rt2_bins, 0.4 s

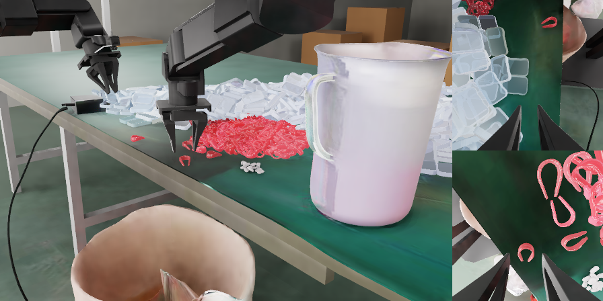R 340 17 34, 0 1 -100, 91 -42 0, 39. L 366 390 86, 6 -55 -83, -100 -10 0, 19. Camera -161 -726 337, 60 73 -33, 77 -63 1

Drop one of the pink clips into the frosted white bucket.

0 127 129 120 128 128 129 156 128 128 128 128 128 128 206
